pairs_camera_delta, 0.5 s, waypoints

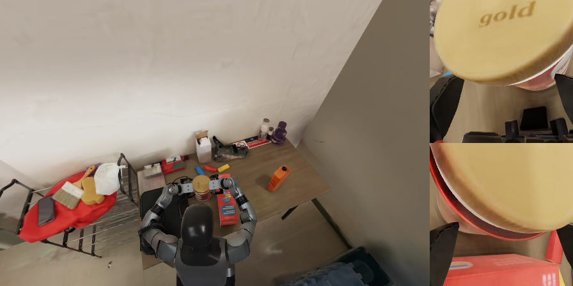R -22 260 1058, -68 26 68, -12 -96 25, 82. L -133 273 1047, 66 11 75, 12 96 -25, 82. Camera 1082, 1 -66 -75

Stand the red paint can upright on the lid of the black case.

R: position x=-25 y=+7 z=-7 rotation rx=+0.6 ry=-4.3 rz=-1.2 | L: position x=+26 y=+1 z=-8 rotation rx=+1.4 ry=+4.1 rz=+1.7
